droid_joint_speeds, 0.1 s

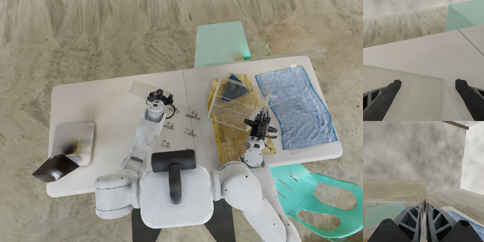R joints -148 -58 110 -130 32 -15 -33, 336 -437 307, 90 -43 3, -43 -90 2, 3. L joints 73 -89 -67 -66 -12 30 11, 584 51 40, 77 -13 -63, -20 -98 -4, 82. Camera -31 -19 1291, 32 -2 -95, -9 -100 -1

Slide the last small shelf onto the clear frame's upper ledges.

[0.00, 0.00, 0.00, 0.00, 0.00, 0.00, 0.00, 1.00, -0.11, -0.08, -0.06, 0.17, -0.04, 0.01, 0.02, 0.00]
